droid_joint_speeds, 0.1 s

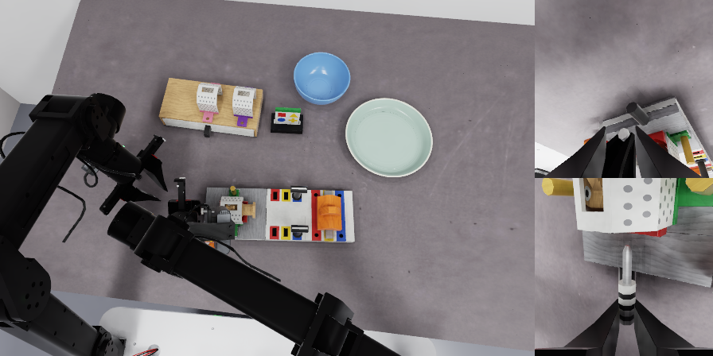R joints 68 148 142 -69 28 150, 285 174 55, 50 3 -87, -87 -6 -50, 11. L joints 1 111 87 -79 25 -59, 311 237 86, -20 -43 -88, 90 -44 1, 22. Camera 144 5 763, 31 3 -95, 9 -100 0

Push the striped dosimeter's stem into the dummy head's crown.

[-0.01, -0.10, -0.19, 0.11, 0.00, -0.01, 1.00, 0.00, 0.00, 0.00, 0.00, 0.00, 0.00, 0.76]
